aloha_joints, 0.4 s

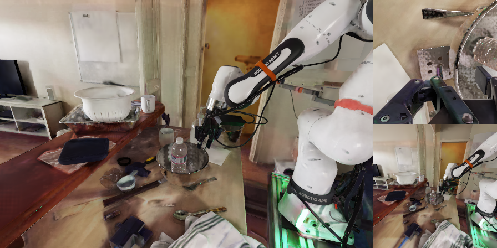R joints 15 -24 -27 -162 -4 151 26, 397 -42 137, 18 13 -97, 55 81 21, 49. Camera 208 626 522, 35 -86 -38, -92 -40 4
[0.262, -0.414, -0.479, -2.831, -0.068, 2.628, 0.460, 0.56]

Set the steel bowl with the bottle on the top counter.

[0.332, -0.293, -0.535, -2.840, 0.007, 2.755, 0.397, 0.11]
